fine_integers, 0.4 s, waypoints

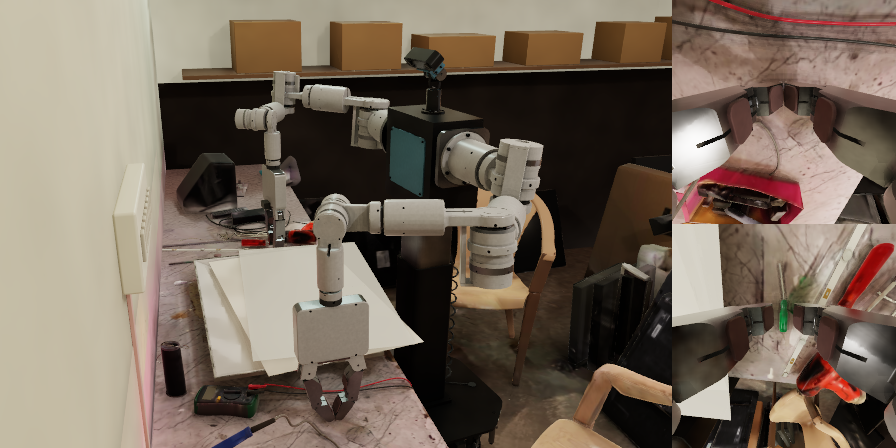R 401 -355 44, 0 0 -100, -3 -100 0, 41. L 552 563 4, -1 0 -100, -99 14 1, 15. Base. Camera 980 1632 876, -35 -87 -34, -93 38 0
40086,-35518,4449,31369,-506,53,4066,55231,56324,398,20615,-23639,-44,1510,0,0,0

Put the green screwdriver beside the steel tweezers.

39831,-35606,3292,31377,-574,80,3810,55227,56327,391,20629,-23621,-55,1520,-1,1,-3
